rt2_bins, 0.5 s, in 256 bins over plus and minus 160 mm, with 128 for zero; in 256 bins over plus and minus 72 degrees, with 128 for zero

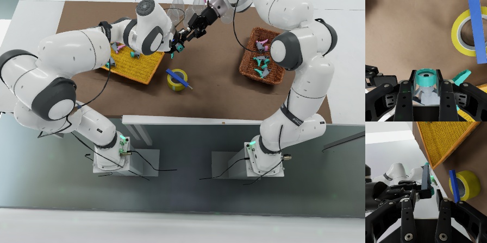R 460 18 221, -59 72 -37, 12 -37 -92, 41. L 408 54 199, 26 -32 -91, -54 74 -41, 31. Camera -278 19 1054, 33 1 -94, 3 -100 0

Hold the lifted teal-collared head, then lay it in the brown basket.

0 128 128 129 128 128 128 139 128 128 128 128 128 128 255
